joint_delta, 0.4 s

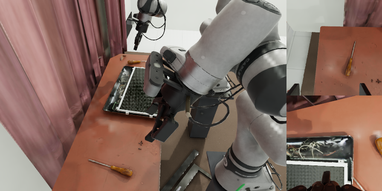R joints 24 -5 -51 -144 33 145 -45, 460 -471 190, 29 27 -92, -11 -94 -31, 0. L joints 9 -64 4 -163 -1 128 12, 351 368 413, 49 2 -87, 0 -100 -3, 89. Camera 349 691 811, 4 -74 -67, -100 -5 0

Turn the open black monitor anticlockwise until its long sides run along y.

R396838563712757337338501
